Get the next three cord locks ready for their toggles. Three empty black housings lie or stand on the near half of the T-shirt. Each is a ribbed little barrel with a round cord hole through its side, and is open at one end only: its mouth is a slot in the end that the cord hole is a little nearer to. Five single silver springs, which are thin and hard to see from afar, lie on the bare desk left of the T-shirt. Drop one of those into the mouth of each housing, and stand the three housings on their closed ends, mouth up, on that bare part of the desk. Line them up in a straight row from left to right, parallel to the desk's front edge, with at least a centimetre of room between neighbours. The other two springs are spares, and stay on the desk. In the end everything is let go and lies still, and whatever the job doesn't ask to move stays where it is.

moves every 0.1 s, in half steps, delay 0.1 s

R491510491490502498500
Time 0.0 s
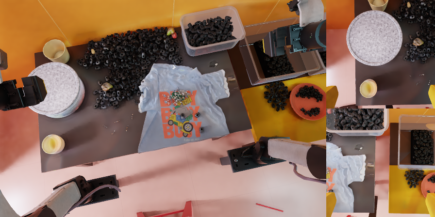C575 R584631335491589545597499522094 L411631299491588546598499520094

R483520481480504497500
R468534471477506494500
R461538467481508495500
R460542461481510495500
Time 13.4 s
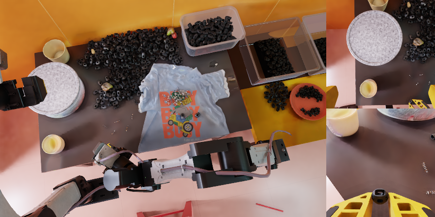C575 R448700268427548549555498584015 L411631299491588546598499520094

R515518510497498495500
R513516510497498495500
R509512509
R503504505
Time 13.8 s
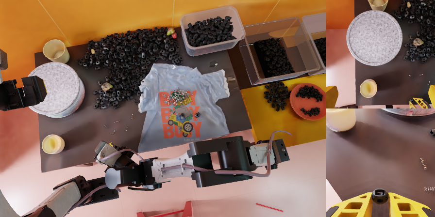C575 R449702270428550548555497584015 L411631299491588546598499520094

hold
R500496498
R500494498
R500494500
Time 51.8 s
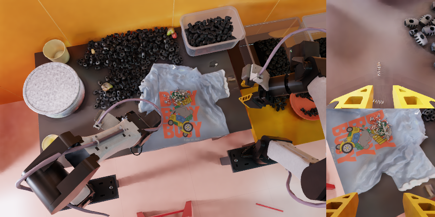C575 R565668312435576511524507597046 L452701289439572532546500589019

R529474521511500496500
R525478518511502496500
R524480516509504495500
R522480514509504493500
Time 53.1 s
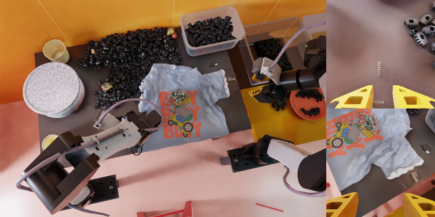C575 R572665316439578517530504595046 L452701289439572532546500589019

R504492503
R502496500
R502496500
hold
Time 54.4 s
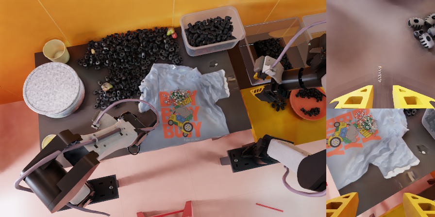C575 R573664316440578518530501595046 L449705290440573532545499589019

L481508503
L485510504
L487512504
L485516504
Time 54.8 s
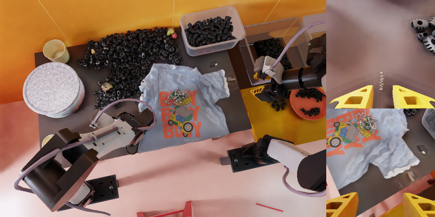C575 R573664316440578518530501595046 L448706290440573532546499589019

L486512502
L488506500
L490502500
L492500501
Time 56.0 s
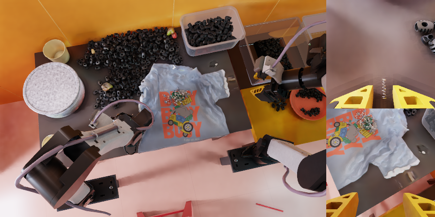C575 R573664316440578518530501595046 L446708291439572532547501588019

L500500500498500498481
hold
hold
hold
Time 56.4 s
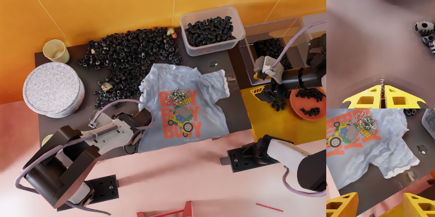C575 R573664316440578518530501595046 L445708291438572532547501588002

hold
L502480498
L502460500
L504444503496504489499
L510436512495510479499
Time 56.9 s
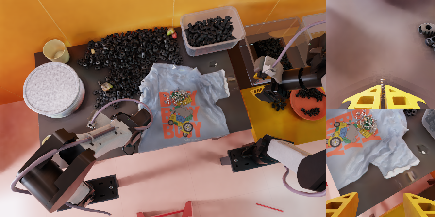C575 R573664316440578518530501595046 L444705289439573529546503588002

L522450512489518470499
L529468507483526465499
L537486498475532466499
L540494490471536465499
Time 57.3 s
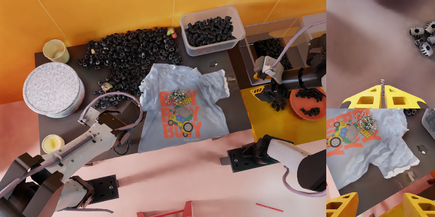C575 R573664316440578518530501595046 L446698289453583529552500585002

L543500485469536465499
L545500483469536465499
L545500483469536465499
L547496483469536465499
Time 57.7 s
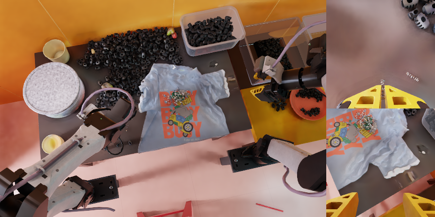C575 R573664316440578518530501595046 L450699287473594521565502576002

L547492485467536466499
L552486490469536465499
L554486494469536465499
L552490490467536466499
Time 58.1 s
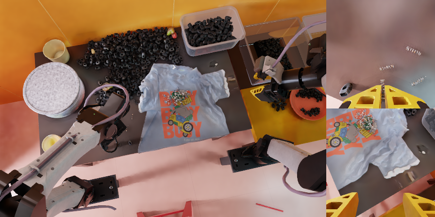C575 R573664316440578518530501595046 L455699283491599506576503565002

L550492490465536468499
L550490492464534470499
L550490494464534470499
L550490494466532470499
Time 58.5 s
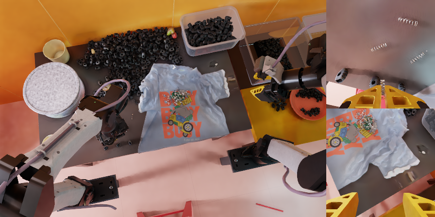C575 R573664316440578518530501595046 L460699279503599485586505551002

L548490493468530473499
L543488495470528475499
L538490500477522480499
L534492503481520483499
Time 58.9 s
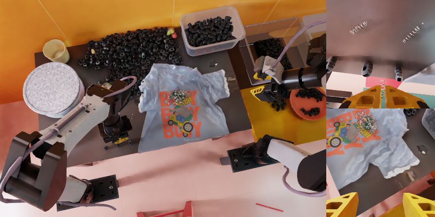C575 R573664316440578518530501595046 L465699276510592463593504536002

L530492503478518484499
L530492501478520486499
L528494502484516487499
L526494504482518487498
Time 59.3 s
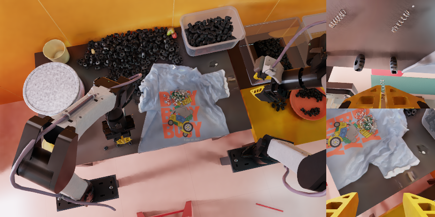C575 R573664316440578518530501595046 L467698275511587452596504529003

L524494502476520488498
L521498505482516489498
L517500507491510491498
L515496508497504493498
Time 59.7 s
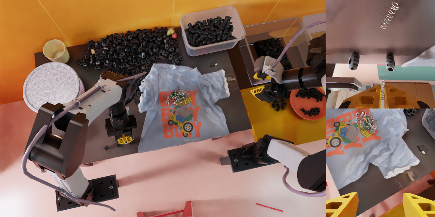C575 R573664316440578518530501595046 L469698274510581442598503521003

L515494508
L513494508
L513496506
L509498506
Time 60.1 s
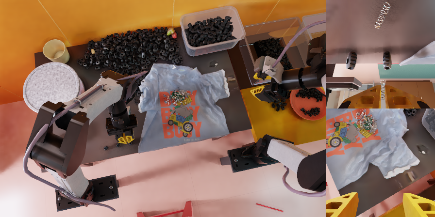C575 R573664316440578518530501595046 L470698275511580442598501520003

L506498501
L504498499
hold
hold
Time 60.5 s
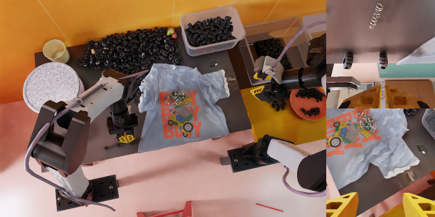C575 R573664316440578518530501595046 L470698275511580441598501519003

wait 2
L500506500
L500512500
L500518502
L500520502
L500514500
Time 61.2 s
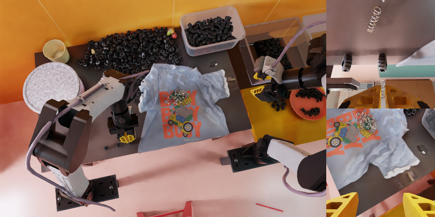C575 R573664316440578518530501595046 L471699275511580441598501519003

L498510498
L498508498
L498506498
L498506498
L498506498
L497506495
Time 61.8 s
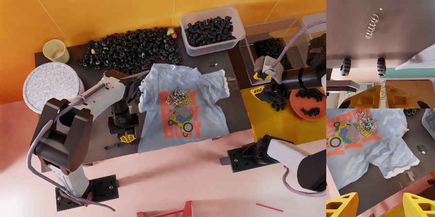C575 R573664316440578518530501595046 L471700276511580441598500519003

L497504493
L497504493
L497502493
L499502496
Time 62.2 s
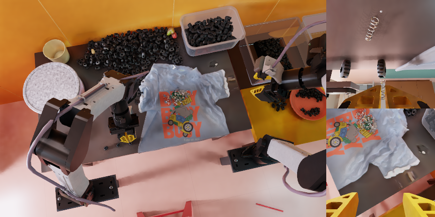C575 R573664316440578518530501595046 L471700275511580441598500519003

hold
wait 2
L500502500
L500506500
L500508500
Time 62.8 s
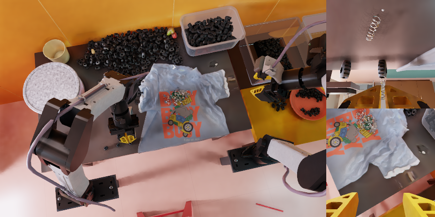C575 R573664316440578518530501595046 L471700275511580441598500519003

L498510500
L498508500
L498504500
hold
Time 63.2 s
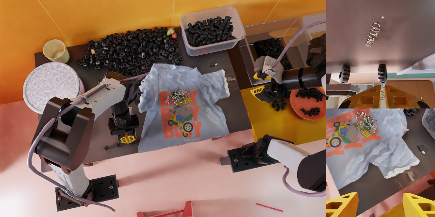C575 R573664316440578518530501595046 L471702275511580441598500519003

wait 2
L500500500500500500514
L500500500500500500512
L500500500500500500508
hold
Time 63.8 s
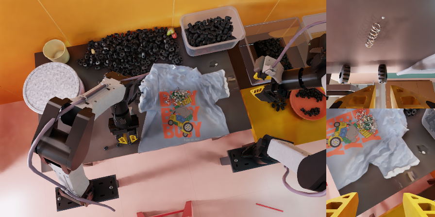C575 R573664316440578518530501595046 L471702275511580441598500519014

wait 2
L500488500
L500474500
L500462502514502502500
L503452509530504503500
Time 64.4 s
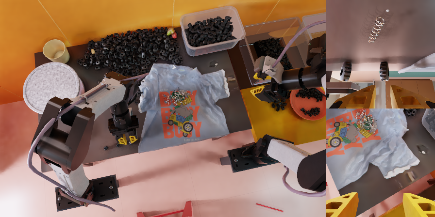C575 R573664316440578518530501595046 L470701274510579440598502519014

L501456518544506505500
L498470522551506508500
L492486525551506512500
L488490524550506514500
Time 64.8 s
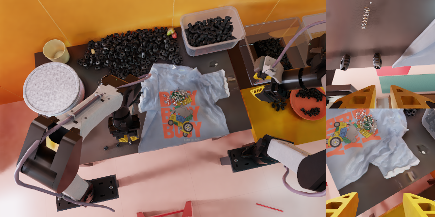C575 R573664316440578518530501595046 L472697276509590457599498515014

L487488530551506512500
L487488532553506513500
L486488534553506511500
L484486534553506511500
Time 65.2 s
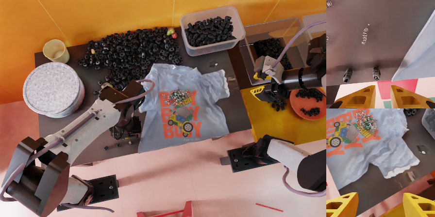C575 R573664316440578518530501595046 L472697280504598481599498510014

L484486534553506511500
L486486536555504511500
L486486536555504509505
L484484536553504509505
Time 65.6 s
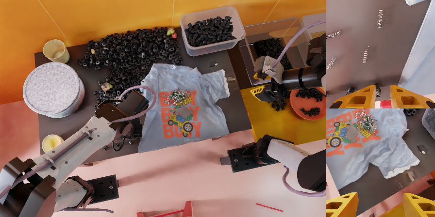C575 R573664316440578518530501595046 L472697285503600508600497504015

L482482536553504509500
L484482536555504509500
L484482536556504507500
L482482536556504507500
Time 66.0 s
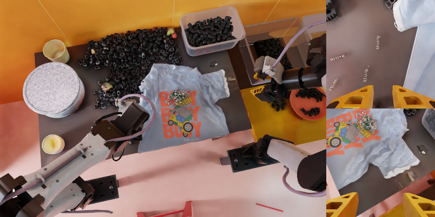C575 R573664316440578518530501595046 L472698290504594535600496499019

L480480533553506509500
L481480529553506509500
L482490521543506509500
L482502513533504511500
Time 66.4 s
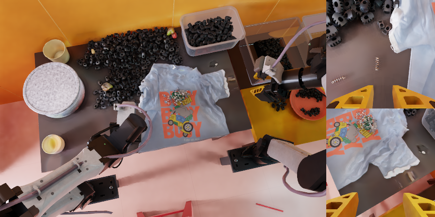C575 R573664316440578518530501595046 L472697294507581559600495495019

L485502508520504511500
L487502506513502510500
L491504507509500508500
L493506507507500507500
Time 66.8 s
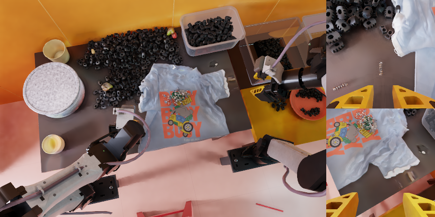C575 R573664316440578518530501595046 L471699295507575566600497492019

L491510505505500507500
L493508505505500505500
L493504505505500505500
L493498507505500505500
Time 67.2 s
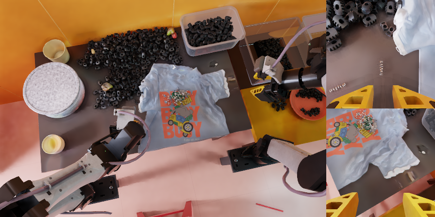C575 R573664316440578518530501595046 L471702295507575566600498492019

L495494507505500505500
L495492507507500505500
L495492507508498503500
L495490507506498503500
